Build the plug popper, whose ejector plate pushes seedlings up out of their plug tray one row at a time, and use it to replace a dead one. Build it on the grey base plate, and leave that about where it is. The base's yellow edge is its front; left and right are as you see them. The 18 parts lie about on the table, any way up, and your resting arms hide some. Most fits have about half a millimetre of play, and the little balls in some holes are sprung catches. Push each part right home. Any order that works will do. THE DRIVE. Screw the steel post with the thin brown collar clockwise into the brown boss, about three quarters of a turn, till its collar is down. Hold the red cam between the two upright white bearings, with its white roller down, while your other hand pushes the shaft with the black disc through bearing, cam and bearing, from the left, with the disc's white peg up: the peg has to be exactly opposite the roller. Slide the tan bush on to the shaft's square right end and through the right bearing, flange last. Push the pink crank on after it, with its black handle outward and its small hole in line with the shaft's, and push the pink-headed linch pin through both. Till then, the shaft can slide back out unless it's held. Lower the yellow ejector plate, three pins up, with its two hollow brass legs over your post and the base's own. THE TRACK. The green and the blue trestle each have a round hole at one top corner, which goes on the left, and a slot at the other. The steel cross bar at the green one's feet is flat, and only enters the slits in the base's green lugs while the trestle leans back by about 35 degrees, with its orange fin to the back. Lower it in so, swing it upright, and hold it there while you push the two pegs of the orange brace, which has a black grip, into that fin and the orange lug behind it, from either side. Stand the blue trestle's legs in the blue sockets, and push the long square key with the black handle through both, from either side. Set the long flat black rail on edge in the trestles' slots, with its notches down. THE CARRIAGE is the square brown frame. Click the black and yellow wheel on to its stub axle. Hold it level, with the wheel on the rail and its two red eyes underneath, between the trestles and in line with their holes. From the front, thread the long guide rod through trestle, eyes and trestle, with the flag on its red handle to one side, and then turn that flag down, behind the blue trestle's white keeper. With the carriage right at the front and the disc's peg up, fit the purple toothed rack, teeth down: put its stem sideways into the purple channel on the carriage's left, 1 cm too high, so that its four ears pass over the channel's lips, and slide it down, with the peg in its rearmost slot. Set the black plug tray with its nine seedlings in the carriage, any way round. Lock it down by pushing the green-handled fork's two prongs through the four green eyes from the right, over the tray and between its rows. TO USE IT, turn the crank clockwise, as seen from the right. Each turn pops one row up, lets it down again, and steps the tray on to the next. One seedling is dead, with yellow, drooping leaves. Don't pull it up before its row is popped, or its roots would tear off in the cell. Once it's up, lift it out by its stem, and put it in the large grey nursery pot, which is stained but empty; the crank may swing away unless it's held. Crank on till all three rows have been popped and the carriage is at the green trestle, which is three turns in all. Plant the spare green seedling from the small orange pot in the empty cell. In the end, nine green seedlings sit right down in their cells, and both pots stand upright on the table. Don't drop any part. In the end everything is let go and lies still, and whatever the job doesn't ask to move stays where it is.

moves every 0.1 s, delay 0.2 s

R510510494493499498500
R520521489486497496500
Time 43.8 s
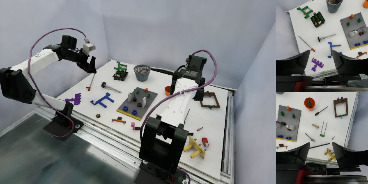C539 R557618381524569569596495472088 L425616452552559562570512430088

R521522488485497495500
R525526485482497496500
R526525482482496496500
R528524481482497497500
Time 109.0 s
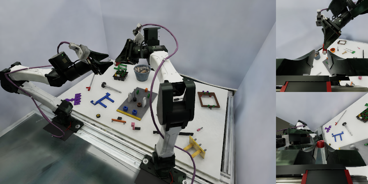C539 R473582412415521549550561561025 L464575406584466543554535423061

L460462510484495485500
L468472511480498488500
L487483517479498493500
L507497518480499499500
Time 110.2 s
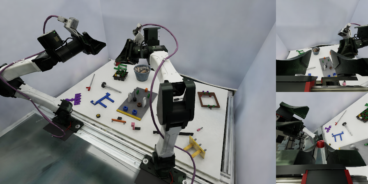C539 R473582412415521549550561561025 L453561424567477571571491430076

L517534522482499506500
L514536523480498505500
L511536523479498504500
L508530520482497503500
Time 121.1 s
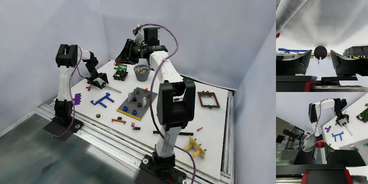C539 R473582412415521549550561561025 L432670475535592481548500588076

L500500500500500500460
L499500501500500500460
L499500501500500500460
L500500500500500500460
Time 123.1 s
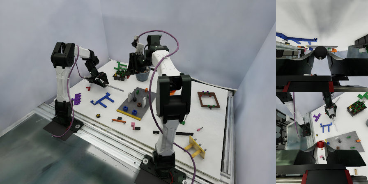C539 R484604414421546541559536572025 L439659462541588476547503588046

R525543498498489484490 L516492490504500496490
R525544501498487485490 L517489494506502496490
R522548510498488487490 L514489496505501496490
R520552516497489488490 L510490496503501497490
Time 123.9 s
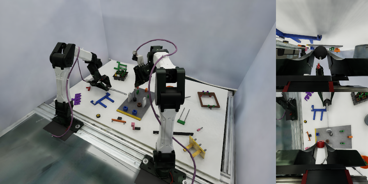C539 R495627419428564527549520585025 L444661454542587473548505588046

R496541521497497498490 L504491501503500497490
R496539515496498498490 L504491501503500497490
R496533509496499498490 L503491501503500497490
R495526505497499499490 L503492501503500497490
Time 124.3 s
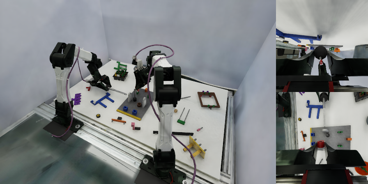C539 R495637425429566524547520586025 L444660454542587473548505588046

R495524500496499499490 L503493501503500498490
R496525495494499499490 L502494501
R497528491492499499490 L502495501
R497531488490499499490 L502495501
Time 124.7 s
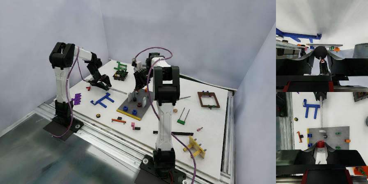C539 R495640428429566525547518587025 L444660454543586473548504588046

R497531487490499499490 L502495501
R497528488491499499490 L502495501
R497521490492499499490 L502495501
R497516493494499499490 L502496501
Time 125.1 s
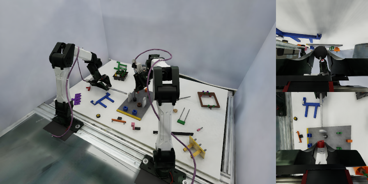C539 R495643428429566523547520586025 L444659454543586473548504588046

R497515493494499499490 L501497501
R497515493494499499490
R497515493494499499490
R497515493494499499490
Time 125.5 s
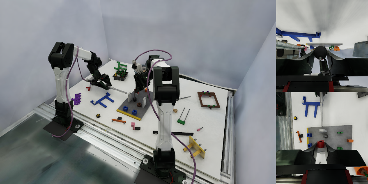C539 R495644427429567523547520586025 L445658454543586475548501588046

R497515493494499499490
R497514493494499499490
R499510493495499499490
R500505494496500499490
R501502496
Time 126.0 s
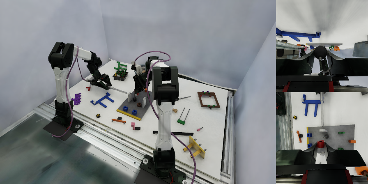C539 R494647427429568520546522586025 L445658454544586475548501588046

R501501496
R500500497
R500500497
R500500497
R500500497
R500500497
R500500497
R500500498
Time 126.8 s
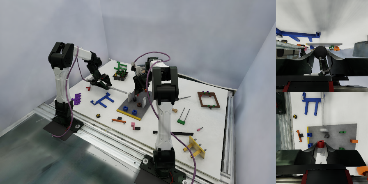C539 R494648426430568519546523586025 L445658454544586475548501588046

R500500498
R500500498
hold
hold
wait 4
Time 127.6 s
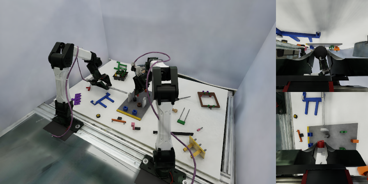C539 R494648426430569519546524585025 L445658454544586475548501588046

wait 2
R500503503502500500490 L502501500
R500507505504500500490 L505501499500500499490
R500511505504500500490 L506501499
R500515504503500500490 L507501498500501498490
R500515503 L508500497
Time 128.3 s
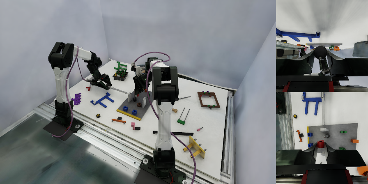C539 R494648426430568519546524585025 L445658454544586475548501588046

R500515503503500499490 L507500497
R500516503503500499490 L506500497
R500517502 L504500498
R500513502 L503499500
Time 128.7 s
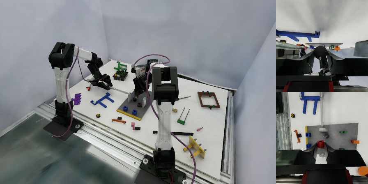C539 R494652426430568520546522586025 L447658453545586475549500587046

R500512501 L502499500
R500513499 L502499500
R500513498500500500490 L502499500
R500511498 L502499500
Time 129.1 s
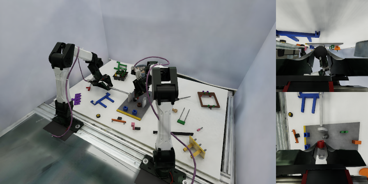C539 R494655426430569521546521586025 L447659453545586475549500587046

R500507500 L502499500
R500506500
R500506500
R500506500
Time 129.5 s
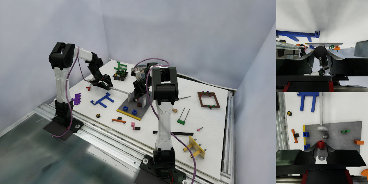C539 R494656426430569520546522586025 L447659453545586475549500587046

R500505500
R500505500
R500505499
R500505499
R500506500
R500506499
R500505499
R500505499
R500506499
R500505499
R500506499
R500506499
R500505499
R500505499
R500506499
R500506499
R500505499
R500505499 L501500500
R500506499 L503500500
R500506499 L504500498
R500506499 L504500497
R500505499 L503500498
R500505499 L501500498
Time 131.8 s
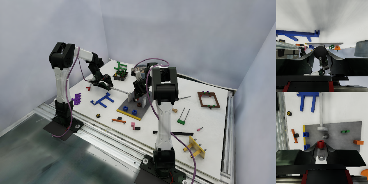C539 R494656426430569520546521586025 L448658453545586475549500587046

R500505499 L500502498
R500504500 L500502498
R500503500 L500502498
R500503500 L500502498
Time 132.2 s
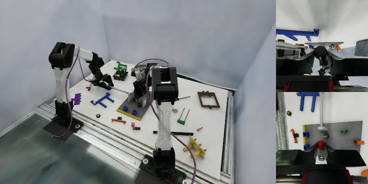C539 R494657426430569520546522586025 L449658453545586475549499587046

R500503500 L500502498
R500503500 L500502498
R500503500 L500502498
R500503500 L500502498
R500503499 L500502499
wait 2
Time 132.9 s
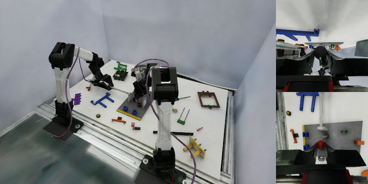C539 R494657426430569521546521586025 L449658453545586475549500587046

hold
L501501499
L503501499
L504501498
L505501498
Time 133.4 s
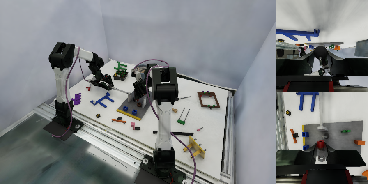C539 R494658426430569521546521586025 L449658452545586475549500587046

L504501497
L504500497
L503500498
L502499500
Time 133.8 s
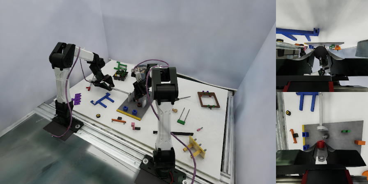C539 R494658426430569521546521586025 L451658451545586474549500587046

L501498501
L500498501
L500498501
hold
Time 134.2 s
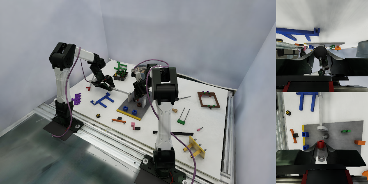C539 R494658426430569521546521586025 L451659451545586474549501587046

hold
hold
hold
hold
hold
hold
hold
hold
R500499501
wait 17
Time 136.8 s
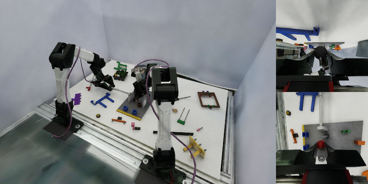C539 R494658426430569521546521586025 L451658451545586475549500587046

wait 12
L504500499
L507500498500499500490
L510500497
L512500494
L513500494
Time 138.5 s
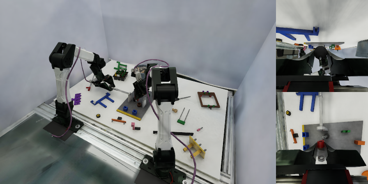C539 R494658426430569521546521586025 L452658451545586475549500587046

L512499493
L512499493501499501490
L511499493
L509499494
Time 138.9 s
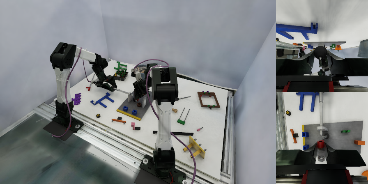C539 R494658426430569521546521586025 L456658449545586475549500587046

L507500495
L505501496
L505501496
L505501496
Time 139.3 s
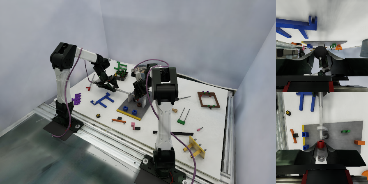C539 R494658426430569520546521586025 L458658448545586475549500587046

L504501497
L504501497
L504501497
L505501496
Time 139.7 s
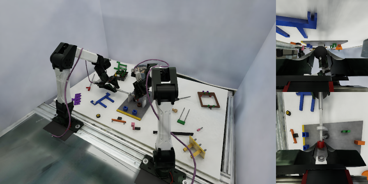C539 R494658426430569521546521586025 L460658447545586475549500587046

L506500496
L505500496
L504501497501500500490
L502501497
